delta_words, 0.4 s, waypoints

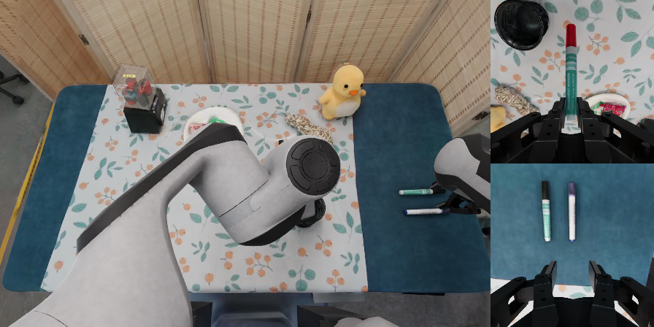R 475 675 205, 0 100 0, 3 0 -100, 40. L 56 612 242, -6 94 35, -98 1 -20, 14. Camera 861, -1 92 40, 100 1 0

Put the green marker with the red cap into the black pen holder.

R right 0 open 1 L right 82 down 2 away 3 tipaway 11 ccw 1 tipleft 3 close 13
